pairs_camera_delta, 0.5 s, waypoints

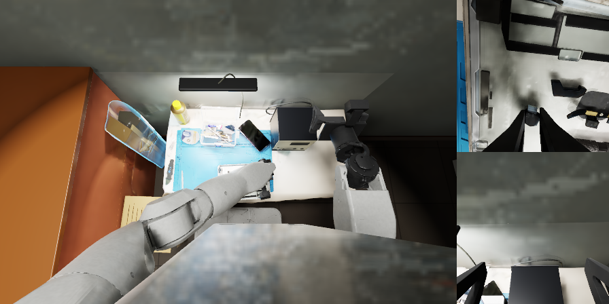R 294 -122 643, -2 -80 60, 100 -1 2, 89. L 135 120 1051, 0 26 96, -98 21 -6, 13. Base. Head 0 75. Camera 1072, 0 -26 -97

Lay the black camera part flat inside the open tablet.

R: position x=+0 y=+0 z=+1 rotation rx=+0.4 ry=+0.1 rz=+0.0 | L: position x=+2 y=-1 z=+3 grip=+10 | base forward=+0 left=+0 turn_left=+0.0
